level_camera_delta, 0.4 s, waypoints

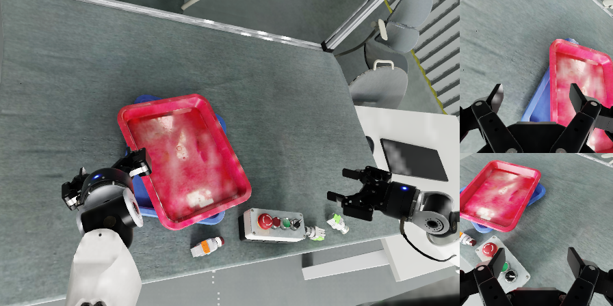R 536 536 299, -53 71 46, 65 0 76, 87. L 42 604 278, -3 69 72, 78 -44 45, 87. Camera 748, 39 79 47, 90 -44 0

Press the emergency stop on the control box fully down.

done
